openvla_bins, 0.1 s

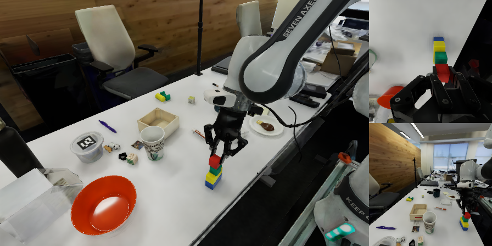R 102 106 585, -21 90 38, 79 38 -48, 30. Camera 572, -1 -78 -63

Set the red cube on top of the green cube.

128 128 128 128 128 128 0
